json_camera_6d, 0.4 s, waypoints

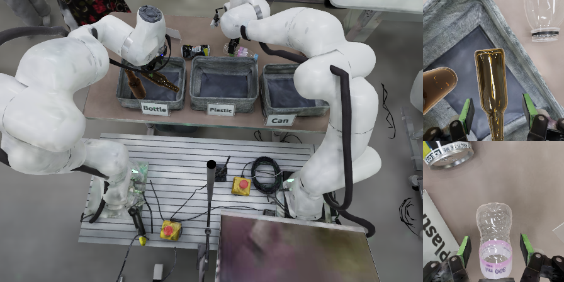R 108 -437 1175, -2 33 94, 34 -89 32, 74. L -244 -314 1073, -18 21 96, 53 -80 27, 69. Camera 1004, 1 -33 -94
{"right": {"position": [0.108, -0.437, 1.175], "rotation": [-0.941, -0.323, 0.099, 0.337, -0.886, 0.319], "gripper": 0.074}, "left": {"position": [-0.244, -0.314, 1.073], "rotation": [-0.825, -0.564, -0.037, 0.535, -0.799, 0.274], "gripper": 0.069}}

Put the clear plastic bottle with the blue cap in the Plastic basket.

{"right": {"position": [0.109, -0.432, 1.193], "rotation": [-0.942, -0.320, 0.104, 0.336, -0.888, 0.314], "gripper": 0.033}, "left": {"position": [-0.286, -0.403, 1.077], "rotation": [-0.800, -0.600, -0.016, 0.574, -0.771, 0.275], "gripper": 0.087}}
